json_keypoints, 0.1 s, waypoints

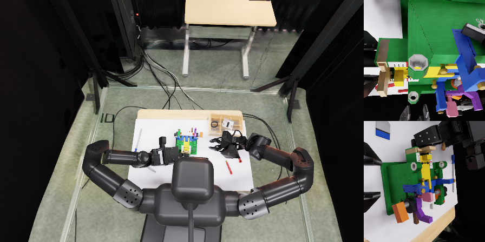R 377 -146 126, 15 81 -57, 98 -20 -1, 36. L 305 17 80, 23 -82 -53, -3 -55 84, 36. Camera -88 36 1337, 46 1 -89, 3 -100 1
{"right": {"points": [358.7, -242.9, 194.7, 350.0, -140.8, 126.4, 404.5, -151.6, 125.9]}, "left": {"points": [277.3, 114.5, 143.2, 304.3, 1.1, 103.1, 305.7, 32.0, 56.2]}}

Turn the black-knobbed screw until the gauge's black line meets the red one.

{"right": {"points": [359.6, -243.2, 194.9, 349.8, -140.9, 126.8, 405.5, -151.6, 126.3]}, "left": {"points": [275.9, 129.6, 113.8, 303.5, 10.3, 99.9, 304.3, 29.6, 47.7]}}
